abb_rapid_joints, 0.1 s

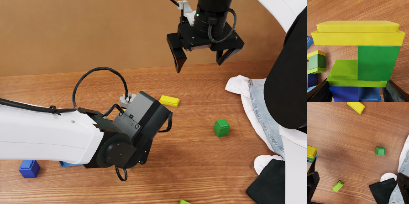R joints 13 115 126 -90 -1 1, 397 -157 243, 17 5 -98, 21 -98 -1, 93. L joints -49 100 54 -13 -37 -18, 330 19 87, 73 7 -68, -21 -93 -31, 61. Camera -56 -36 543, 75 -3 -66, -6 -100 -3
T_ROB_R: MoveAbsJ [12.5,114.9,126.2,-90.3,-0.8,0.6], vmax, fine, tool0;
T_ROB_R: g_MoveTo 92.6;
T_ROB_L: MoveAbsJ [-49.3,99.7,54.4,-13.1,-36.8,-18.3], vmax, fine, tool0;
T_ROB_L: g_MoveTo 61.0;

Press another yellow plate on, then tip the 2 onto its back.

T_ROB_R: MoveAbsJ [12.8,115.0,126.6,-90.5,-0.1,0.0], vmax, fine, tool0;
T_ROB_R: g_MoveTo 93.4;
T_ROB_L: MoveAbsJ [-43.3,100.1,69.5,-30.9,-24.0,-22.9], vmax, fine, tool0;
T_ROB_L: g_MoveTo 50.0;
